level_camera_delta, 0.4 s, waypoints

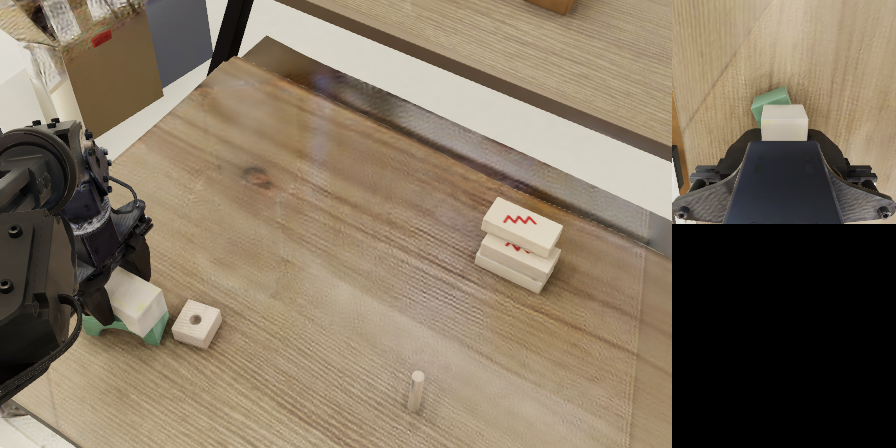R -170 539 370, 2 100 3, 51 -4 86, 31. Camera 591, 0 78 63, 100 0 0

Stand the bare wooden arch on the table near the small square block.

R516486496499514501469
